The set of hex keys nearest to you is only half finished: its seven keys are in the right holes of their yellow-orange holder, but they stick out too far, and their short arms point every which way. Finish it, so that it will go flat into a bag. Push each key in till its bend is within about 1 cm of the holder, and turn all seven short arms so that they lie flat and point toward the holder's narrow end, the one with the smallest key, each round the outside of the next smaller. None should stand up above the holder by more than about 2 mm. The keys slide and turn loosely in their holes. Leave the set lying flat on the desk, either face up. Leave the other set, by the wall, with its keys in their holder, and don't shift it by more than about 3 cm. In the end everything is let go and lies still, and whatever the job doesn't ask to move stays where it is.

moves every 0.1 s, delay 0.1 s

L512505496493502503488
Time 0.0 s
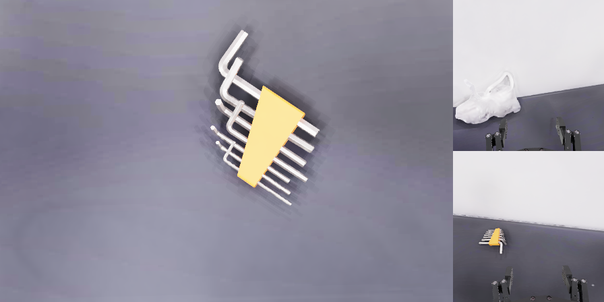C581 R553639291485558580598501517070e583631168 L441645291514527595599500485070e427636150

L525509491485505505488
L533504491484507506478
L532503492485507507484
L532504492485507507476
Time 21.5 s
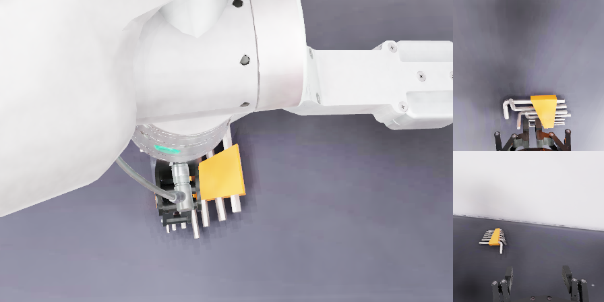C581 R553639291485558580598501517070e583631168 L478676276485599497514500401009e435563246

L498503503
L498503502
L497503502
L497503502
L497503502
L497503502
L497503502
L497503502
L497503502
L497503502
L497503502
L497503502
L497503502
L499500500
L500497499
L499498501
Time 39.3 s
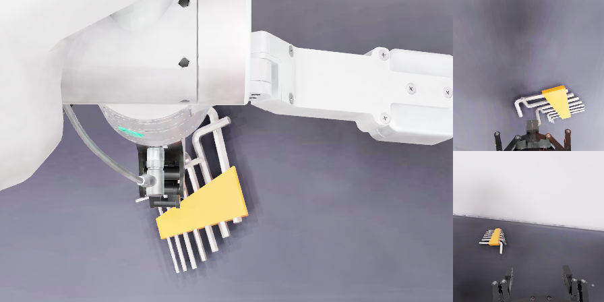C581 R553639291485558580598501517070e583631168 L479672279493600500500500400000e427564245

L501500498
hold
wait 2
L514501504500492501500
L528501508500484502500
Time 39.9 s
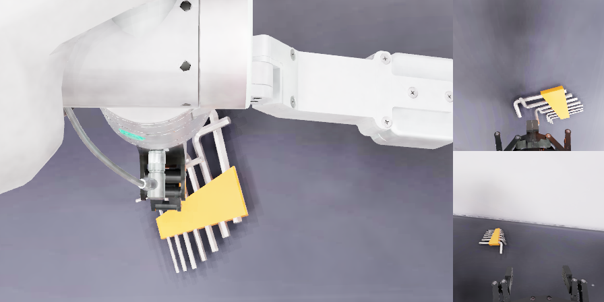C581 R553639291485558580598501517070e583631168 L480672278493600500502500400000e428564245

L533503509500482502500
L527504507500482502500
L519510505499489504500
L514514503497497507500e544503500
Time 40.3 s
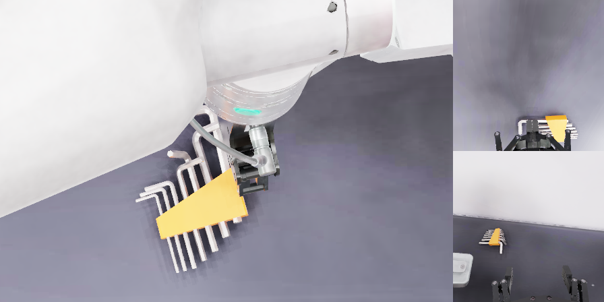C581 R553639291485558580598501517070e583631168 L490673281489599497525500403000e439571246

L505511503498500508500e540496499
L498505506500500507500
L494502505501499504500
L494501503
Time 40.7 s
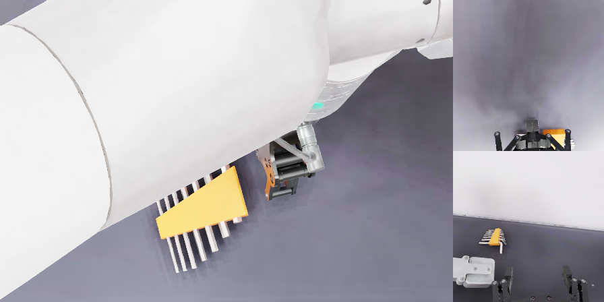C581 R553639291485558580598501517070e583631168 L492677280480598494527499404000e451572246

L494499500
L495499498
L495497499
L494496499e497489501
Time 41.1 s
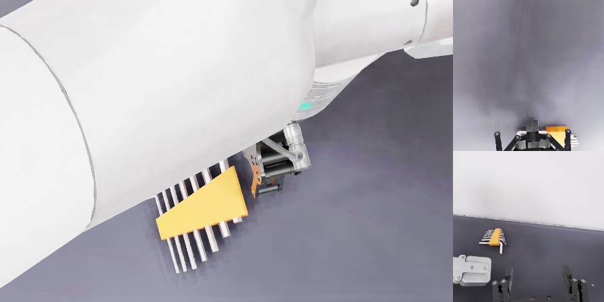C581 R553639291485558580598501517070e583631168 L490677281480598494527500404000e450571246

L494494498e496488501
L491493501
L490495498
L490495498
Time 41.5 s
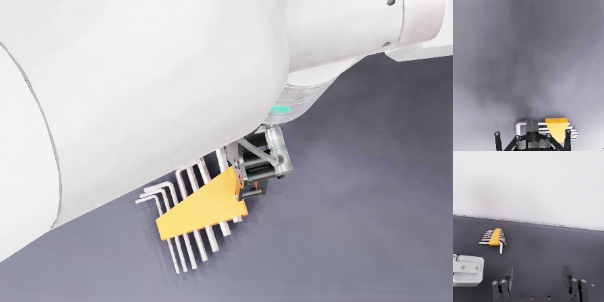C581 R553639291485558580598501517070e583631168 L487675280480598494527500404000e447568246

L490497497
L491497498
L490499497e495490500
L490499498e496489500
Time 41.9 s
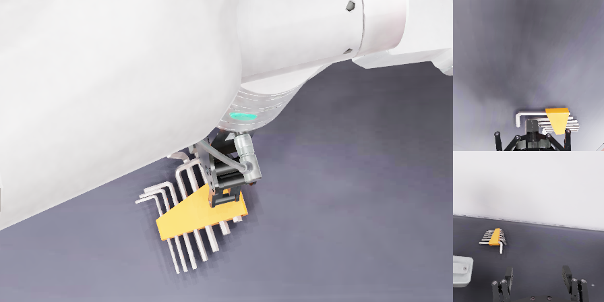C581 R553639291485558580598501517070e583631168 L484674278480598494527500404000e443567246

L488499500
L491500499
L491502498
L491503498
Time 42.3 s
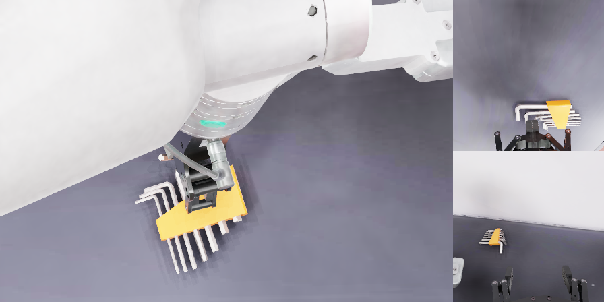C581 R553639291485558580598501517070e583631168 L480674278480598494527500404000e441564246

L491504497
L492504497
L492505496e497496500
L491505497e498495500
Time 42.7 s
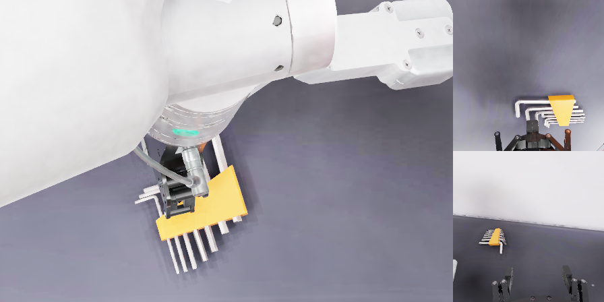C581 R553639291485558580598501517070e583631168 L477675277480598494527500404000e438564246

L493500498501501497500
L499496497502500492500
L502489495503500490500
L503485492503500490500
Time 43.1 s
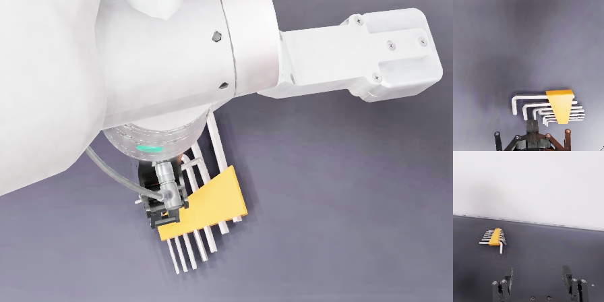C581 R553639291485558580598501517070e583631168 L475675275486599496527500404000e432562245

L502489495501500494500
L500496498e499492499
Le505494500
hold
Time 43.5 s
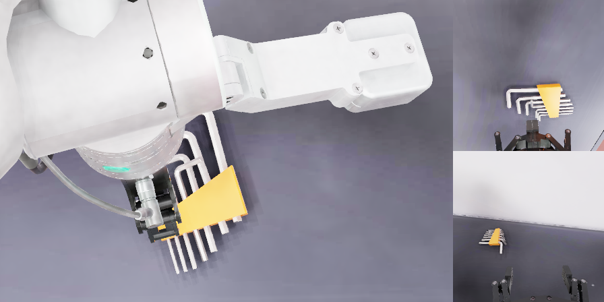C581 R553639291485558580598501517070e583631168 L476672274494600497527499404000e426560244

hold
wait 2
L515501505500499503500
L528501510499499506500
L526501509499499504500
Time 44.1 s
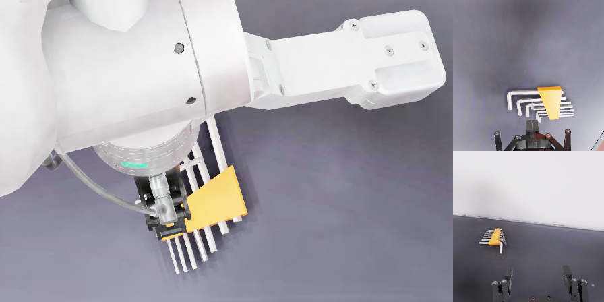C581 R553639291485558580598501517070e583631168 L479672274490599497528500404000e430560245

L518503508500498504500
L515505508499497505500
L513509505498499507500e539510500
L505513505498499510500
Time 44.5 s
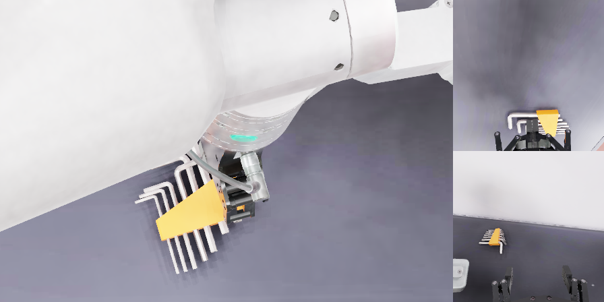C581 R553639291485558580598501517070e583631168 L487673276484599494529499404000e444563246

L500511504499499507500
L499506503
L495502502
L493502501e490505501
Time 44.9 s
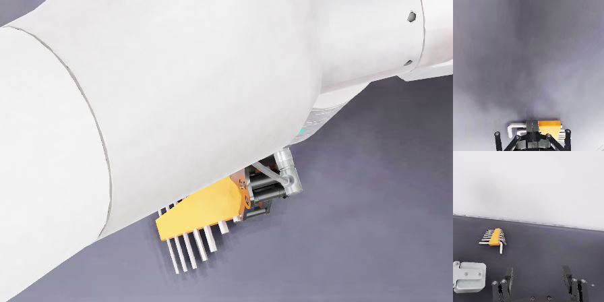C581 R553639291485558580598501517070e583631168 L488676277477597493530500405000e452566246

L494501498e489504501
L497500496
L496498497
L494497498
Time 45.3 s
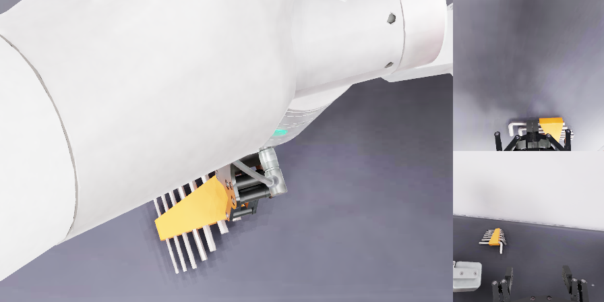C581 R553639291485558580598501517070e583631168 L485677277476597493530501405000e449567246

L494496499
L494496499
L494497498
L493497498
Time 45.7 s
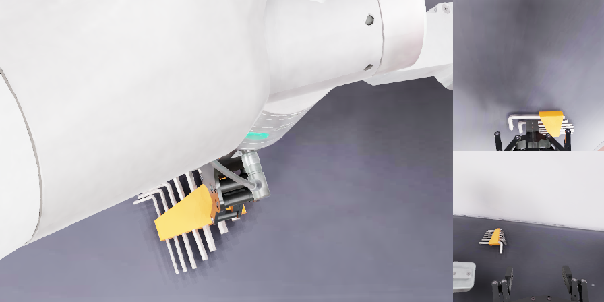C581 R553639291485558580598501517070e583631168 L483675276476597493530501405000e447565246

L492498497
L492498498
L492500497
L492501497
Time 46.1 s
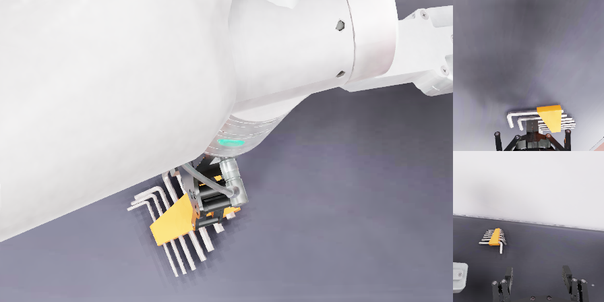C581 R553639291485558580598501517070e583631168 L480675275476597493530501405000e444564246

L492502497e496495500
L492502497e496494500
L489502499
L490503497
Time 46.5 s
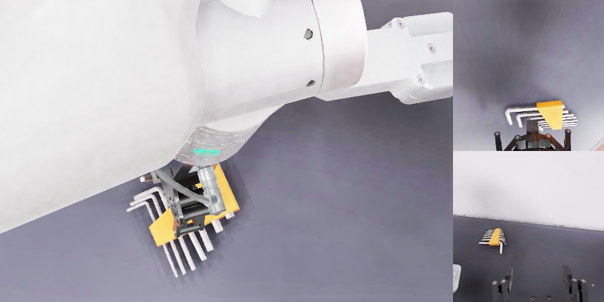C581 R553639291485558580598501517070e583631168 L477676274477597493530501405000e442563246

L490503497
L490503497
L494499499501500495500
L497495501502500491500
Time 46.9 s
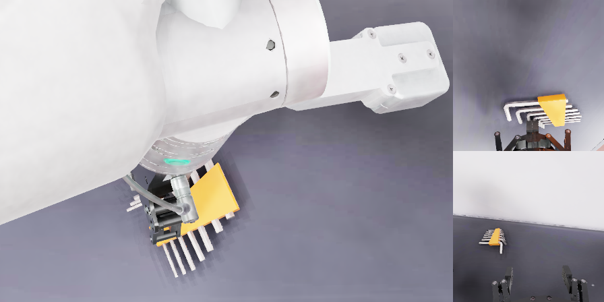C581 R553639291485558580598501517070e583631168 L474677273478597494530501405000e437563246

L499488504503499490500
L499484505503500490500
L500488504502500493500e486486495
L498495502e497492498
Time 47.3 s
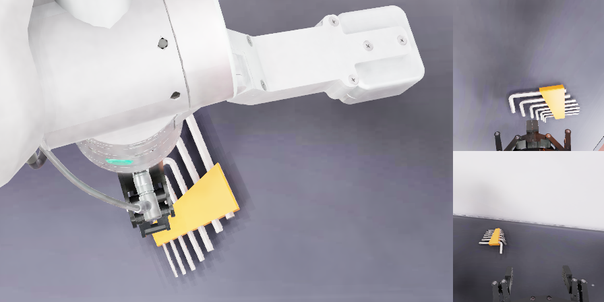C581 R553639291485558580598501517070e583631168 L474673274491600497529500404000e428559244

L498499500
hold
hold
hold
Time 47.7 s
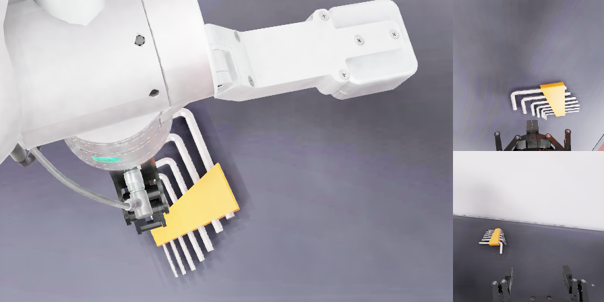C581 R553639291485558580598501517070e583631168 L473672275492600497530500404000e427558244

L500502515501496498500
L501504530502493496500
L499504526502494497500
L500506518502494497500
L503509516502492496500
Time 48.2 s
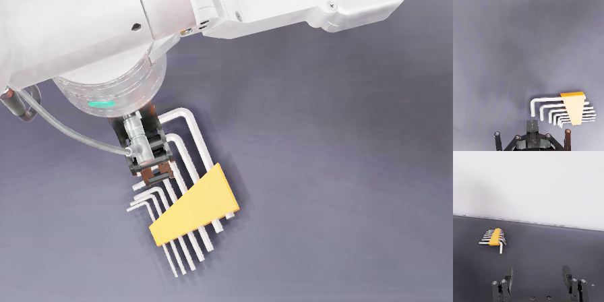C581 R553639291485558580598501517070e583631168 L474673282496600499536500407000e428560245

L504513513501494497500
L504516506
L504511500
L502506498
